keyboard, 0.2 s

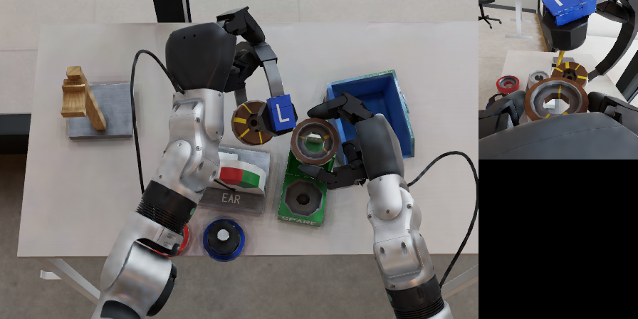R 95 852 334, -92 31 22, 17 -16 97, 62, tips -28 50 130, -30 122 127, -56 47 56. L 20 774 430, 64 62 45, -1 -59 81, 9, tips 9 70 122, 6 83 127, 44 34 51. Camera 1029, 0 94 34, 100 0 0

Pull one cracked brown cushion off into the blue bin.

R> d19 f5 w2 k1 l8 x15 L> f12 s12 x9
